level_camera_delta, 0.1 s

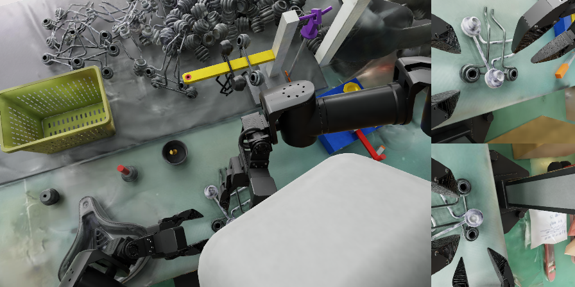R 61 779 58, -9 84 -53, -99 -14 -5, 58. L -33 832 4, 68 71 20, 24 5 -97, 56. Camera 894, 0 96 29, 100 0 0

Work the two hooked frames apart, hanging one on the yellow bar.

R494508495501495495501 L500502498498500500502
